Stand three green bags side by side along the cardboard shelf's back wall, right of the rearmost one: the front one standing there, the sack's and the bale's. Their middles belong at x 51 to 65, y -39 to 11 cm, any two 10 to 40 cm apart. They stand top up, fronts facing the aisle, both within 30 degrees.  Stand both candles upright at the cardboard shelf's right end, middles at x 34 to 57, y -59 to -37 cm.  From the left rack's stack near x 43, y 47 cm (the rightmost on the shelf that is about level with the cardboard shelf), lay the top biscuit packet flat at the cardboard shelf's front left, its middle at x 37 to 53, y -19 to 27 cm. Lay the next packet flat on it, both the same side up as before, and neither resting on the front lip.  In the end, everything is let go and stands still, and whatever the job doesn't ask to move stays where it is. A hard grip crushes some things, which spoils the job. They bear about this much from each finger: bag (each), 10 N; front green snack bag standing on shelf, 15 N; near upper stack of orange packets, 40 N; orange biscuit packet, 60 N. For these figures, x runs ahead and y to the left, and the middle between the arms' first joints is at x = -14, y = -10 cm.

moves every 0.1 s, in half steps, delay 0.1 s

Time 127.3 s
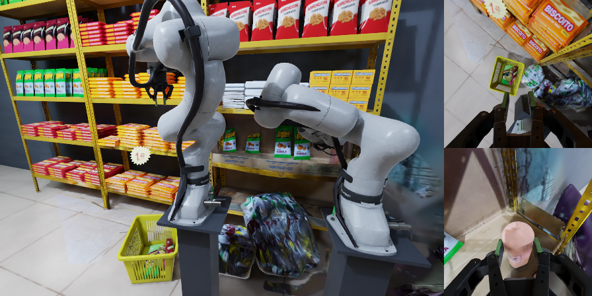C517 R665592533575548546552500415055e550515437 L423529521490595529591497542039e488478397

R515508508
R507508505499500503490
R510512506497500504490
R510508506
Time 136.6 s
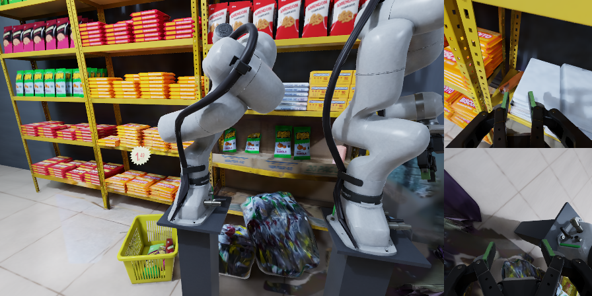C517 R697594427491587451419465453083e624460413 L506486560500535594598483506039e518501391

L534508505516498501500e528530502
L521506503512496501500e519522502
L510504502507498501500e513512503
Le505504502
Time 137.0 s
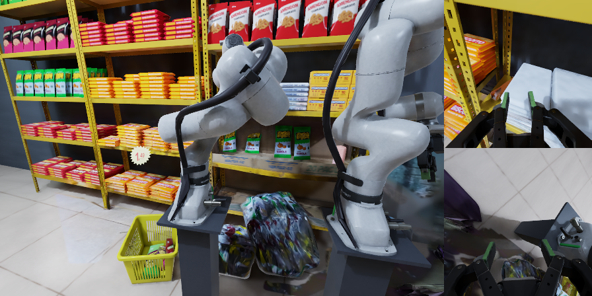C517 R697594427491587451419465453083e624460413 L514487561499526597598483506039e523506391

hold
hold
hold
hold
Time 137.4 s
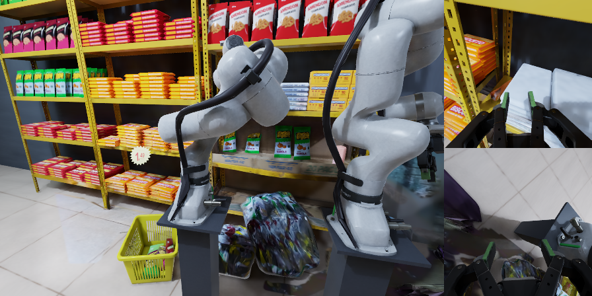C517 R697594427491587451419465453083e624460413 L513487561499525597598483506039e523506391

hold
hold
L495512527496496502487
L488522553493492504487
L483524569490490503478
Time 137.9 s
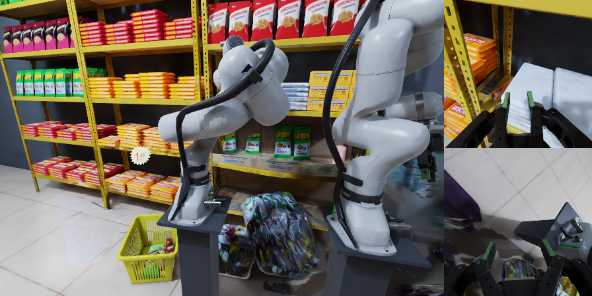C517 R697594427491587451419465453083e624460413 L513489563497527596598484508031e524505393

L483520564490492503487
L483524551490494503476
L478526546489494501486
L473520545491494500488
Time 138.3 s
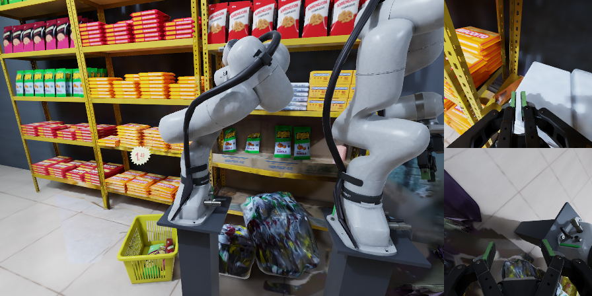C517 R697594427491587451419465453083e624460413 L508495576491534594598487515009e530498406

L475520544491494500500
L475520539491494500500
L474518537491494500500
L476516537491494500500
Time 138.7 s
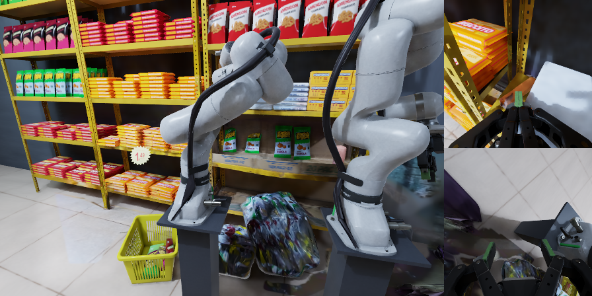C517 R697594427491587451419465453083e624460413 L501500585485540590597488521000e533493417

L480516537491494500500
L485514537491496500500
L489512537491498500500
L494510537492498502500
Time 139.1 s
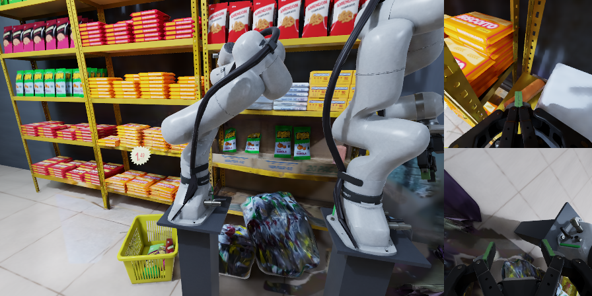C517 R697594427491587451419465453083e624460413 L498503591483545587596490524000e534491425

L500508536492498502500
L499506534494498501500
L495506534493498499500
L488510530492498497500
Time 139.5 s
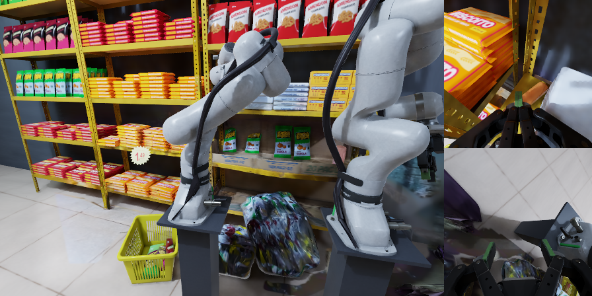C517 R697594427491587451419465453083e624460413 L496505598481550585596492526000e535489433

L487510527494498496500
L485512523494498496500
L486516521495498498500
L488516521493498499500
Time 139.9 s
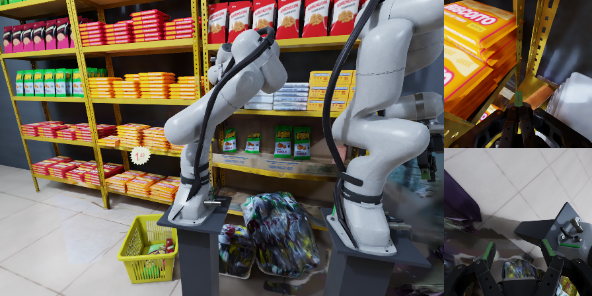C517 R697594427491587451419465453083e624460413 L493508603481554582596491528000e534487439

L490518521492498497500
L492518520490498498500
L492518520490500498500
L495522518490500498500
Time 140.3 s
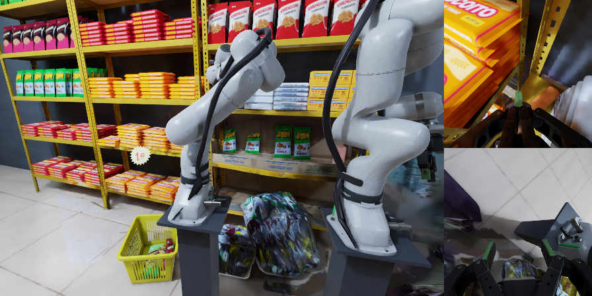C517 R697594427491587451419465453083e624460413 L491512607480559578595492530000e534486445

L497522517492502497500
L502522513490502498500
L505522511490504498500
L504520509491504500500
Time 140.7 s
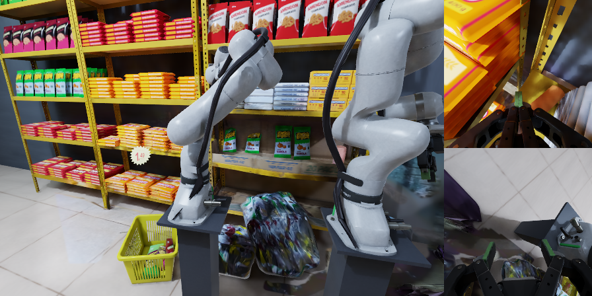C517 R697594427491587451419465453083e624460413 L490518610482565574595493529000e532484449

L504522509491504500500
L504522507490504498500
L504520509490506498500
L504520507492506497500
